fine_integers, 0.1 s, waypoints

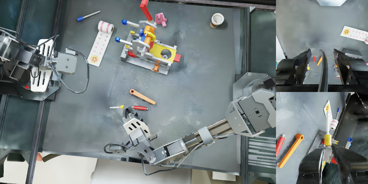R -109 64 140, 72 49 -50, 32 40 86, 12. L -37 284 245, 1 -23 -97, 100 1 0, 48. Camera -196 22 919, 19 1 -98, 9 -100 1
-10875,6447,14030,9280,21428,11481,1188,-3744,28354,24546,20801,21103,-2423,4780

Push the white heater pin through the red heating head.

-10797,6078,14417,6947,21373,11070,0,-3755,28352,24524,20902,21037,-2459,4794
